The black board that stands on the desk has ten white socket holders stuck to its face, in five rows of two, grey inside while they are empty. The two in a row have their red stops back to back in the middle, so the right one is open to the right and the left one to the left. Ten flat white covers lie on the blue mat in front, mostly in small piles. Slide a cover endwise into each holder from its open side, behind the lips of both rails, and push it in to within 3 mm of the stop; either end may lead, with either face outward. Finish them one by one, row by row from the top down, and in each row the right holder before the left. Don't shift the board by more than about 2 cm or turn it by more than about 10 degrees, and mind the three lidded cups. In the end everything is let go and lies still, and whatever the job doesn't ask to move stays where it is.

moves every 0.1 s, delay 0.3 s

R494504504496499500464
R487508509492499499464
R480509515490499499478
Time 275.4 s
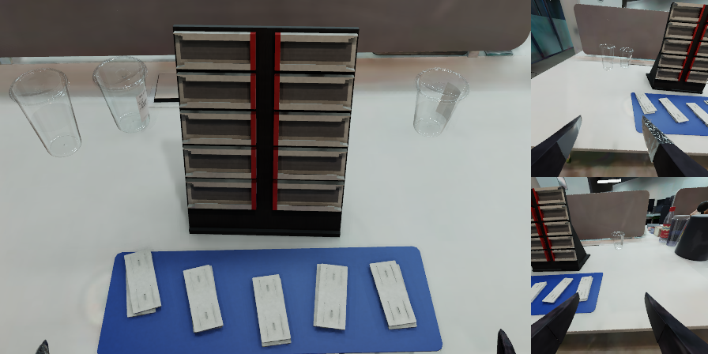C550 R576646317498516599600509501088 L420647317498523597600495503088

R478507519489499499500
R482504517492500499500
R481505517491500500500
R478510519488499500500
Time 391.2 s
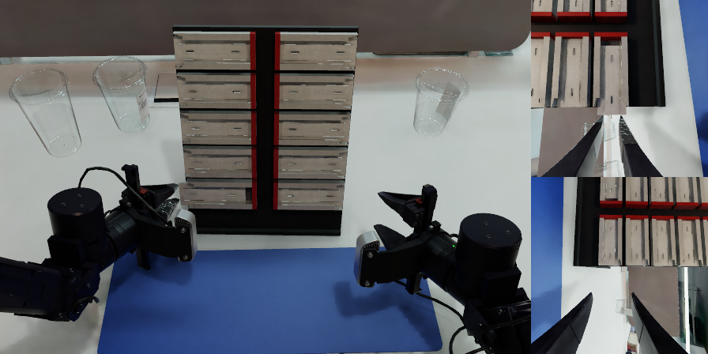C550 R537653368450530581503407536051 L467659382552531580497594466024

L506500500
L505501500
L503501500
hold
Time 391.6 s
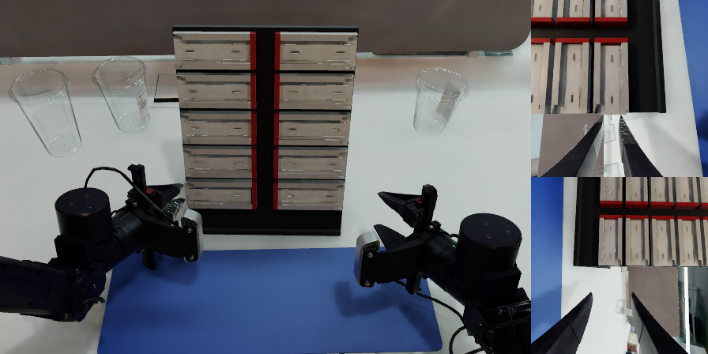C550 R537653368450530581503407536051 L469659382552531580497594466024

hold
hold
hold
hold
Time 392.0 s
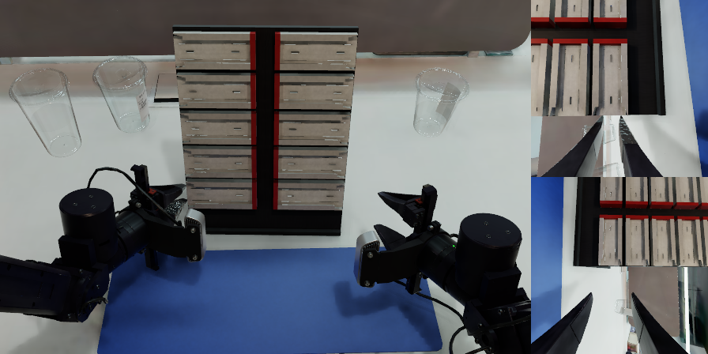C550 R537653368450530581503407536051 L469659382551531580497594466024

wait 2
L497498496
L494497493
L486493486500501499528
L482488484501500500528
L484489489501499500517
L487491491
L488493490
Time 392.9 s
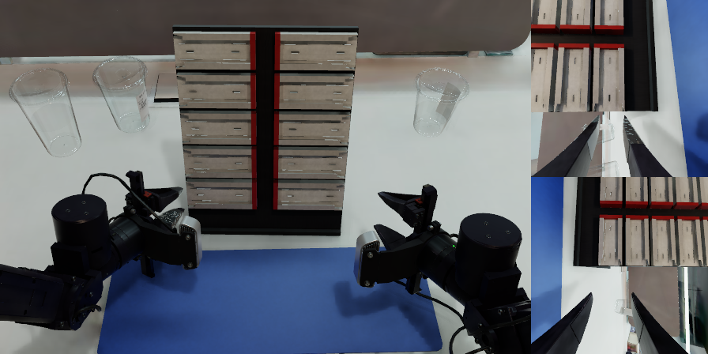C550 R537653368450530581503407536051 L467658378552531579498594465042

L488494491
L490496492
L491497493
L492498495
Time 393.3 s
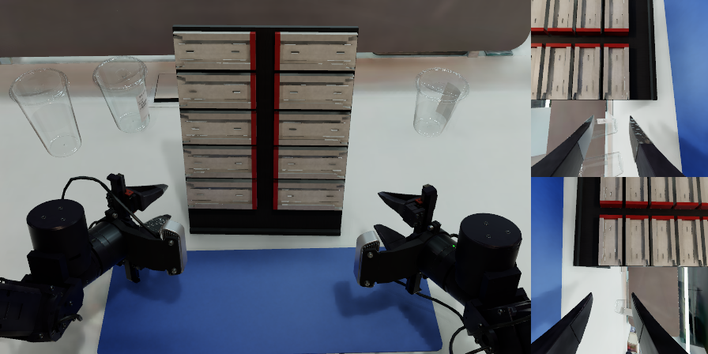C550 R537653368450530581503407536051 L464654374553530580498594466052

L492499495
L492499494
L492497494
L493499496
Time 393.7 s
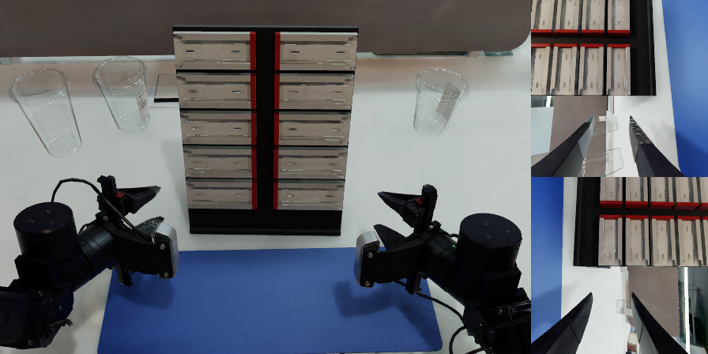C550 R537653368450530581503407536051 L462653372553529580498594466052

L495501498
L496502499
L496501499
L496501499
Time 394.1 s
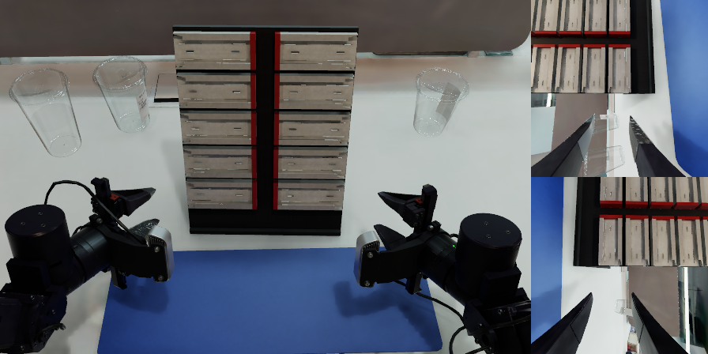C550 R537653368450530581503407536051 L461652370553529580498594466052

L497501500
hold
hold
hold
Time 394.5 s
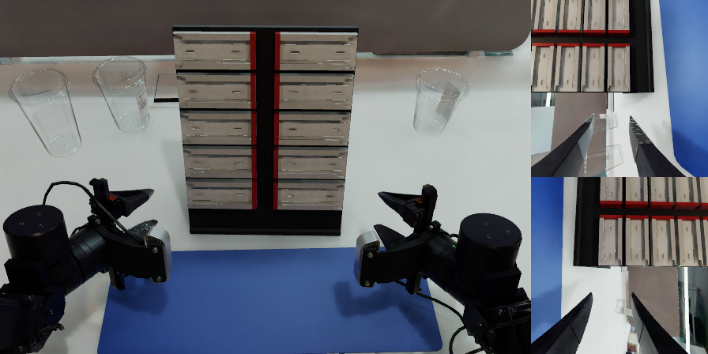C550 R537653368450530581503407536051 L460652370552530580498594466052

hold
hold
hold
hold
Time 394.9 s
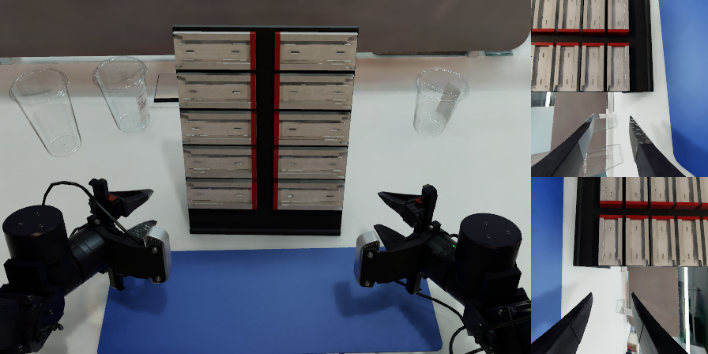C550 R537653368450530581503407536051 L460652370552530580498594466052

hold
hold
hold
hold
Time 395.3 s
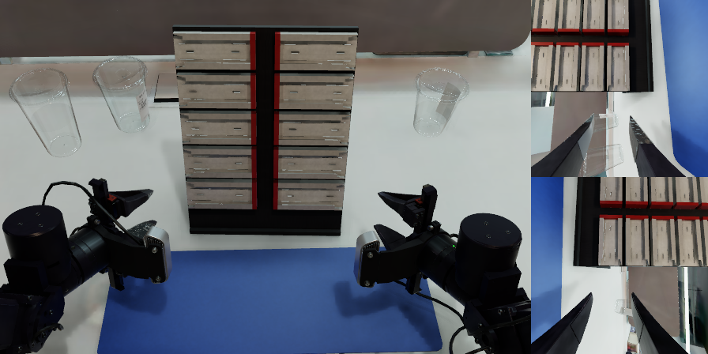C550 R537653368450530581503407536051 L460652370552530580498594466052

hold
hold
hold
hold
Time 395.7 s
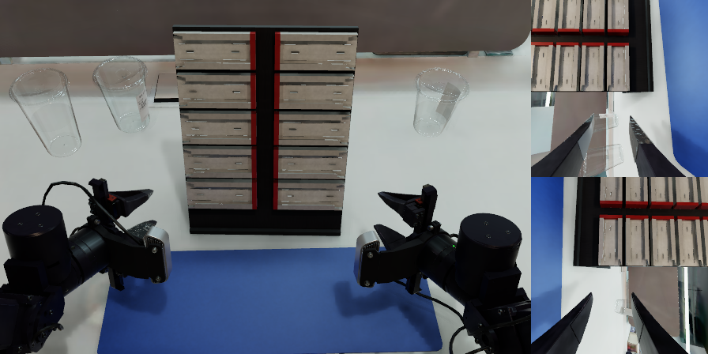C550 R537653368450530581503407536051 L460652370552530580498594466052

done
